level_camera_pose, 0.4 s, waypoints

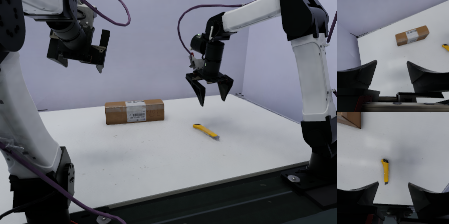R 156 239 802, -7 96 27, 89 -6 45, 88. L -244 96 676, -7 44 90, 99 16 0, 95. Camera 355, 0 34 94, 100 0 0
R539560451493596527589494545088 L439524419493544590599516500095

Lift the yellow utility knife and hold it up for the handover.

R532571449498600509589498545086
